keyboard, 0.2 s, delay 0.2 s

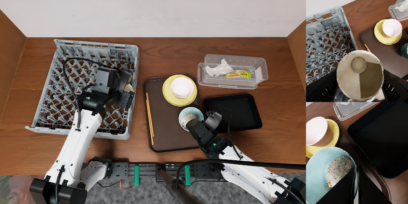R 241 832 201, 18 76 62, 87 18 -46, 7. L -116 686 293, 22 85 49, 91 0 -41, 74. Camera 900, 1 94 35, 100 -1 0

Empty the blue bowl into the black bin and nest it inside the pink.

R> d25 r9 w2 k2 q2 l3 x7 L> x13
